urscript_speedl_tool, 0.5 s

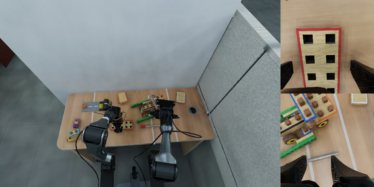R 145 858 410, 6 92 40, 99 0 -16, 42. L -147 1003 405, 2 100 1, -6 -1 100, 98. Camera 1026, 0 83 56, 100 0 0

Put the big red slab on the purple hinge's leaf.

speedl(in_tool([0.000, 0.000, 0.000, 0.00, 0.00, 0.00]), a=5) # right
rq_move(146) # right
speedl(in_tool([-0.001, 0.001, 0.000, 0.00, 0.00, 0.00]), a=5) # left
rq_move(1) # left
